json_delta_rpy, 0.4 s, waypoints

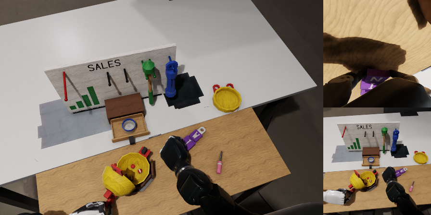R 436 -62 14, 31 -30 -90, 76 65 5, 35, tips -31 82 171, -32 137 177, -32 98 117, -52 101 114, -69 103 109. L 319 189 54, 61 -59 -54, -69 -72 1, 7, tips -7 95 171, -7 128 182, 6 98 122, 25 101 123, 44 103 122. Camera 141 72 862, 48 -13 -87, -25 -97 0

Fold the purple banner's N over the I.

{"right": {"position": {"x": 3.4, "y": -11.3, "z": 8.3}, "rotation": {"roll": 12.6, "pitch": 6.8, "yaw": 6.1}, "grip": 0.20, "index": {"index_x": 0.0, "index_y": -0.1, "index_z": 0.0}}, "left": {"position": {"x": 0.0, "y": 0.1, "z": 0.0}, "rotation": {"roll": 0.0, "pitch": 0.0, "yaw": 0.1}, "grip": 0.00, "index": {"index_x": 0.0, "index_y": -0.3, "index_z": -0.1}}}
